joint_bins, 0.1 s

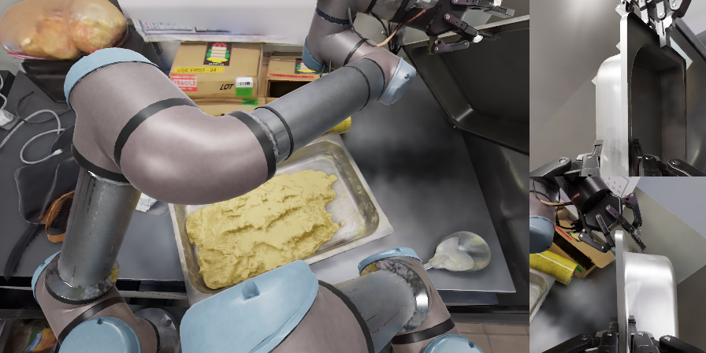R joints 20 -129 110 -85 -46 76, 382 -416 476, 70 7 -71, 48 -78 39, 11. L joints 45 -47 62 -179 -146 -117, 537 -365 443, -19 -97 -16, -62 25 -74, 32. Camera 81 2 769, 43 4 -90, 4 -100 -3

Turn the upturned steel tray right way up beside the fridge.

128 129 127 128 128 131 0 127 130 126 125 131 125 92
